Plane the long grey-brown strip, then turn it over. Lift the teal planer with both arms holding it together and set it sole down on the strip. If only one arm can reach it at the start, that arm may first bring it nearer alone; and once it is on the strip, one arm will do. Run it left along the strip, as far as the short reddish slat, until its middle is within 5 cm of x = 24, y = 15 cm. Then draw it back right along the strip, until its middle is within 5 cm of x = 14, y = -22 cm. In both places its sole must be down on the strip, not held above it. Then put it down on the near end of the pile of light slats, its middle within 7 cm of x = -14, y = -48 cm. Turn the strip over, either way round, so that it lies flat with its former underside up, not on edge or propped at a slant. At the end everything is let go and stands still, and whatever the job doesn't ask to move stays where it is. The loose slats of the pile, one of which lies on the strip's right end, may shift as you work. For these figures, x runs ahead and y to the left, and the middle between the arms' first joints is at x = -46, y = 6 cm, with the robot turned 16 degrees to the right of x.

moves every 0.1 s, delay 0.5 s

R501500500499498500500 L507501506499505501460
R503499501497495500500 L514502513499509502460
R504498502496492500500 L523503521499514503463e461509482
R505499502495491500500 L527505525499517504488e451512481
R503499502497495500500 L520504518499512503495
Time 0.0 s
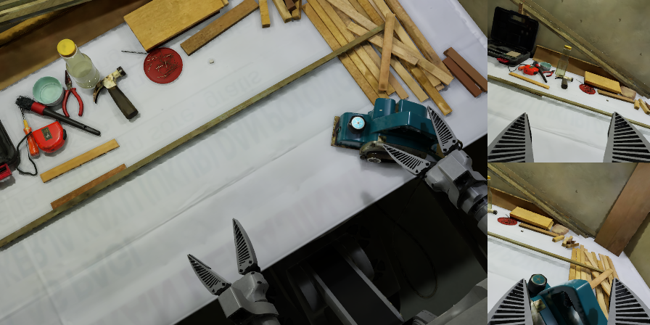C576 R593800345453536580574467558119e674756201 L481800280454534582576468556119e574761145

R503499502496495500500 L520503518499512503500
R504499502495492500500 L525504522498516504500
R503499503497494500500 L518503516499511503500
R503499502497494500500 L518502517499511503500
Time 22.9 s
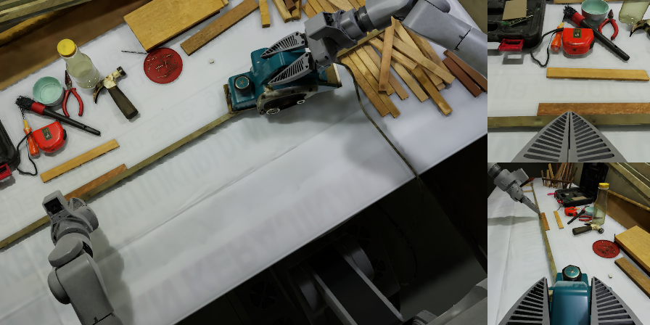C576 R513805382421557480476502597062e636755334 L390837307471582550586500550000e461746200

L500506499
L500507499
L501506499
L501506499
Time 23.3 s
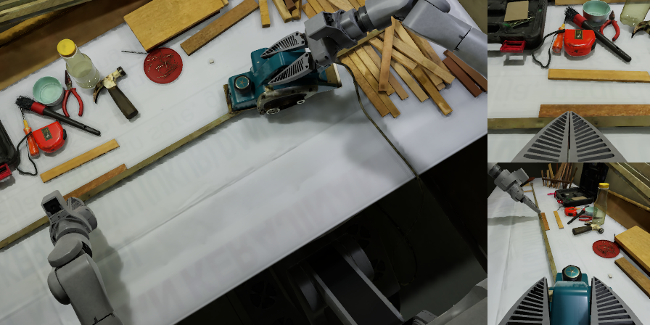C576 R513805382421557480476502597062e636755334 L390838307471582550586500551000e461746200

L500507499
L500506499
L500500500
L500500500500500500500
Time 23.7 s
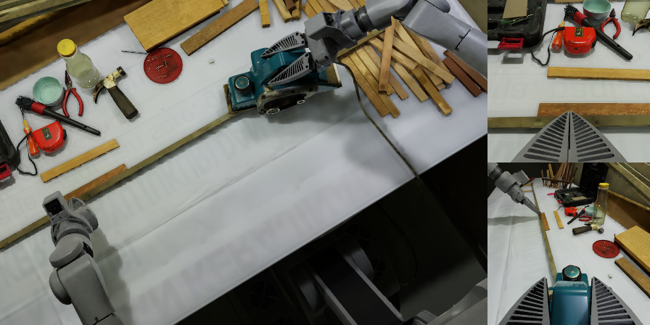C576 R513805382421557480476502597062e636755334 L390840307471582550586500551000e461747201

hold
L501502499
hold
hold
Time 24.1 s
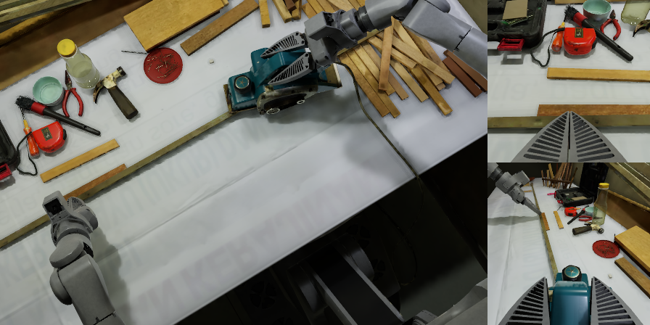C576 R513805382421557480476502597062e636755334 L390840308471581551586500551000e461747201

R494500497 L501502499
R488500493 L501503498
R478501486 L501503498
R471502481 L501503499
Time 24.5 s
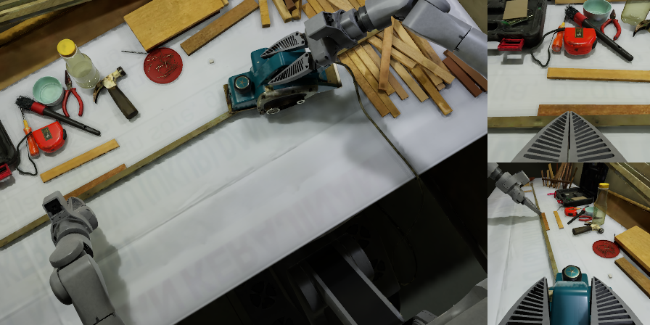C576 R513805382421557480476502597062e636755334 L390840308471581551586500551000e461747201

R468502478 L501503499
R468502478 L501503499
R476502483 L501503499
R475501483 L501503499
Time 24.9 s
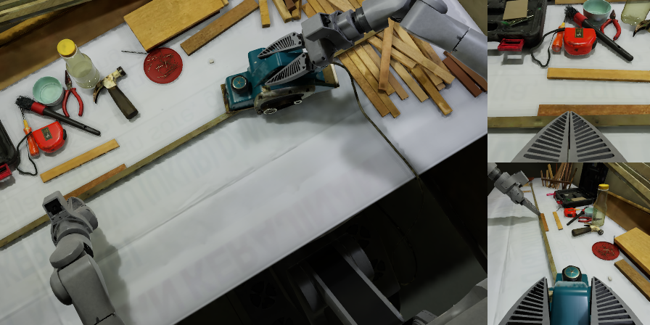C576 R509805380420557480477501597062e634755334 L390840308470581551586500551000e461747200

R471502482 L501503498
R476502483 L501502498
R476502481e481508495 L502502499
R472502482e477508494 L502502499
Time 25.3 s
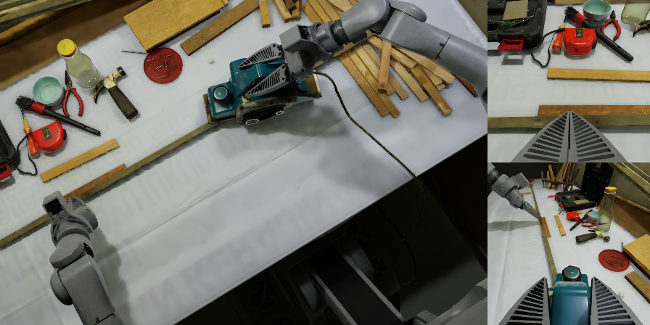C576 R497805373420557480476501597062e629756334 L389840308470581551586500551000e461747200

R475504484 L501502498
R476506481 L501503498
R473506484 L501503498
R478505485 L502502499
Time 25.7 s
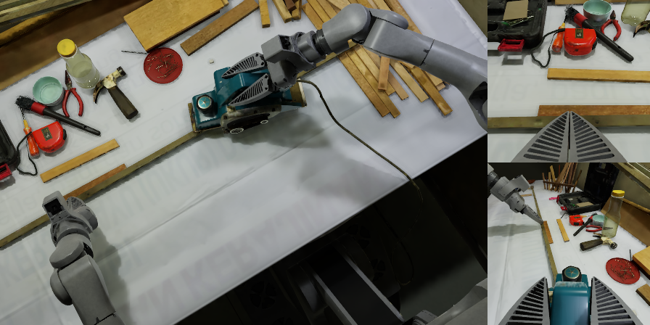C576 R488805367420557480477502597062e622757333 L389840308470581551586500551000e461747200

R477504483 L502502499
R472504484 L502502498
R476504485 L501503498
R476503483 L501503498
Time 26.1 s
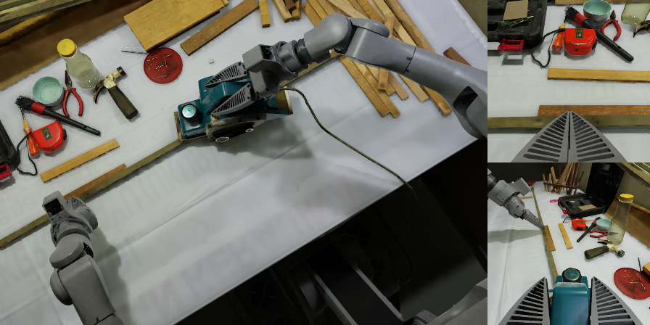C576 R476805361420556480477502597062e615759332 L389840308470581551586500551000e461747200

R472504484 L502502499
R477503486 L502502499
R476503483 L502502498
R472504483 L502503498
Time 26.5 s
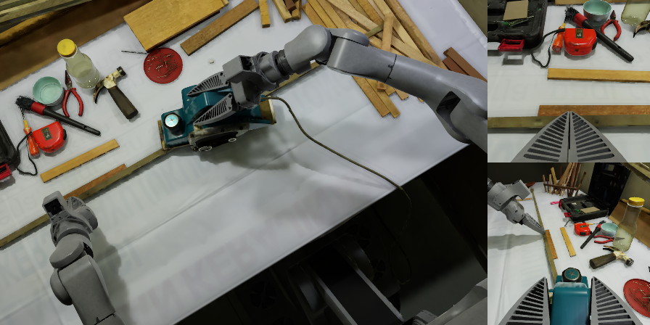C576 R466805354420556479476502597062e607759329 L389840308470581551586500551000e461747200

R476503485 L501503498
R476502482e475500484 L501502499
R472503482e470498480 L502502499
R476504481 L502502498
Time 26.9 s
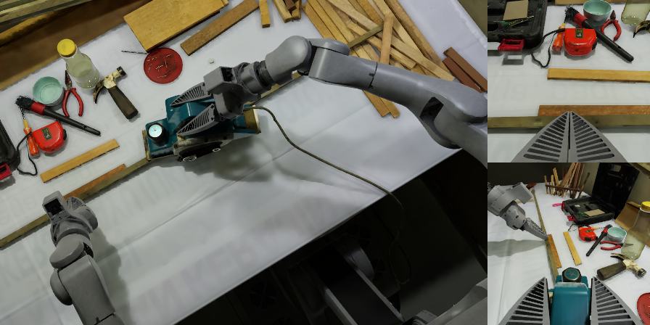C576 R457805349420556479477503597062e598758326 L389840308470581551586500551000e461747200

R500500500500500500490 L500500500
R500500500500500500490
R505502503
R507503501
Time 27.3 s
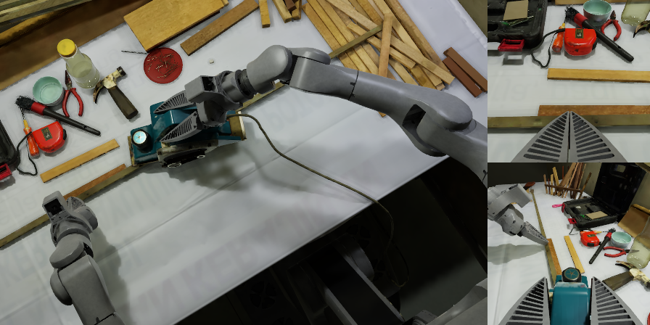C576 R446806345420557481478502598062e590757322 L389840308470581551586500551000e461747201

R511502503
R513504506
R513503505
R512503504
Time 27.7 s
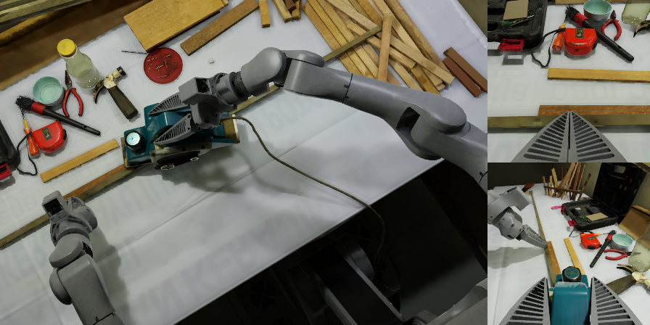C576 R446805345420557481478502597061e589757321 L389840308470581551586500551000e461747201

R512503505
R512503505
R512503505
R513503505
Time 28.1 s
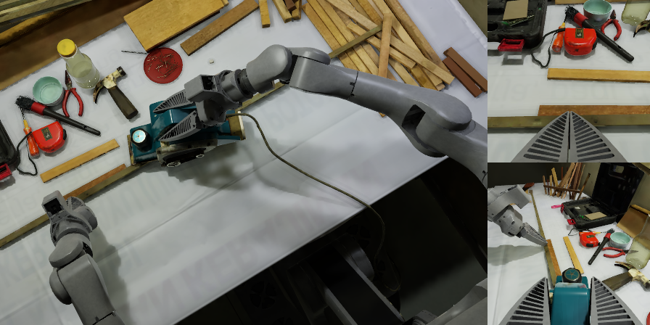C576 R450805347420557481478502597061e592758323 L389840308470581551586500551000e461747201

R513503505
R512503505
R508503502
R499502496 L501502499
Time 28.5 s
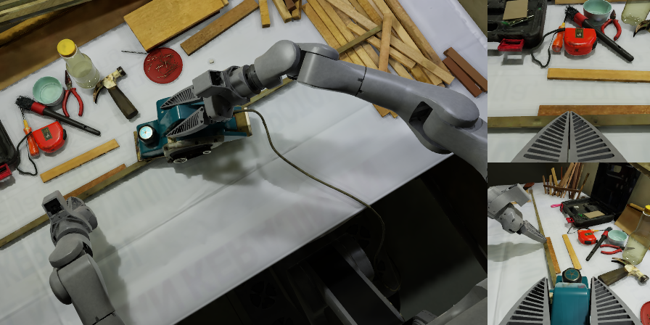C576 R454805349420557481478502597061e595758325 L389840308471581551586500551000e461747201

R491501491500499499490 L501504498
R482501485 L501504498
R476500481 L501503499
R472501479 L501503498
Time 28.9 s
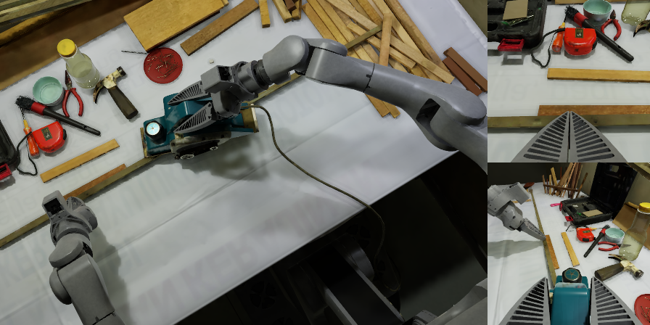C576 R458805352420557481478502597061e598759326 L389840308471581551586500551000e461747201

R473502480 L501503498
R480502484 L501503498
R483500486 L501503498
R484501489 L501503498
